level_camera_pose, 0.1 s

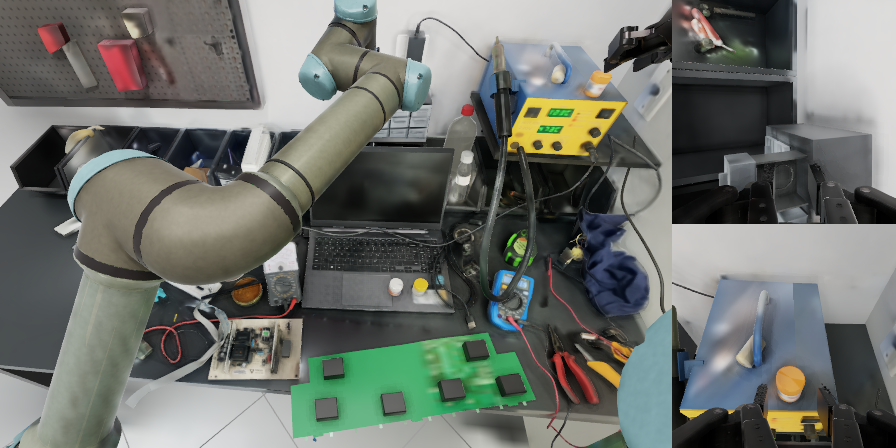R 488 299 584, 5 76 64, 100 0 -9, 43. L 41 499 794, 5 91 42, 9 -42 90, 29. Camera 760, -3 78 63, 100 3 0
R622575396505576564600500491043 L510625449505591542509458590029

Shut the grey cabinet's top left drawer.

R623578403505576564600500491043 L510619446505591542510458590000
